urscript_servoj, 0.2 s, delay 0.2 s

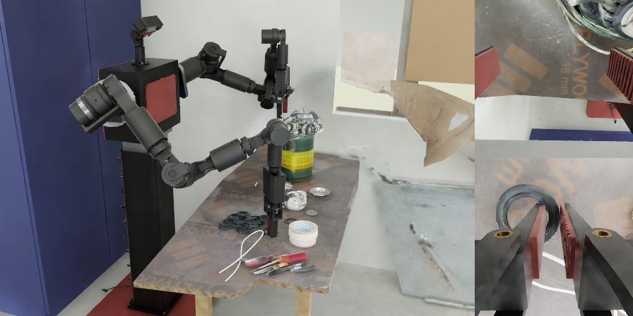R joints -48 74 94 -78 28 116 -15, 543 -252 50, 0 -1 -100, 63 -78 0, 13. L joints 36 53 -90 -111 -79 143 -68, 373 472 247, 1 2 -100, 1 -100 -2, 86. Camera 939 -1676 849, -32 88 -34, 94 34 0
servoj([-0.8350, 1.2969, 1.6404, -1.3646, 0.4892, 2.0296, -0.2581]) # right
rq_move(218) # right
servoj([0.6339, 0.9280, -1.5668, -1.9312, -1.3781, 2.4881, -1.1936]) # left
rq_move(0) # left

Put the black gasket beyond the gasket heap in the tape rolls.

servoj([-0.8046, 1.2894, 1.6522, -1.3573, 0.4946, 2.0547, -0.2570]) # right
rq_move(248) # right
